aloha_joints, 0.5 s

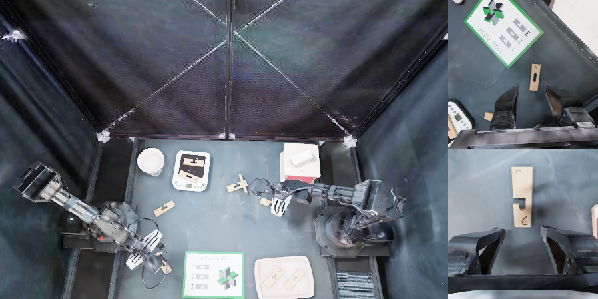R joints -25 -3 44 1 50 -2, 102 -228 41, -2 -3 -100, 92 -38 -1, 50. L joints -29 -29 62 0 30 12, -117 247 85, -22 -39 -89, -76 64 -9, 50. Camera -222 7 1257, 43 0 -90, 2 -100 1
[-0.504, -0.508, 1.089, -0.005, 0.516, 0.202, 0.77, -0.432, -0.049, 0.766, 0.022, 0.865, -0.035, 0.77]

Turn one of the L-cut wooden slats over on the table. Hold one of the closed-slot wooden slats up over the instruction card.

[-0.558, -0.278, 0.920, -0.005, 0.714, 0.255, 0.76, -0.436, -0.041, 0.755, 0.019, 0.866, -0.035, 0.76]
